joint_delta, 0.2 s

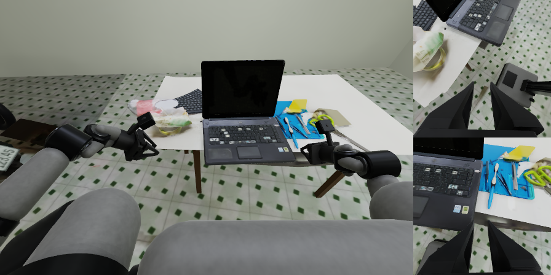R joints 27 35 30 -142 29 63 -18, 472 -319 64, 73 14 -67, 18 -98 -1, 26. L joints 29 69 38 -140 31 38 -61, 435 235 113, 30 -60 -74, -90 -44 0, 32. Torso joints 600. Base. Camera 64 59 551, 70 0 -72, 0 -100 0

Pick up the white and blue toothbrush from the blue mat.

R500500500500500500500501 L500500500500500500500499 B510500499
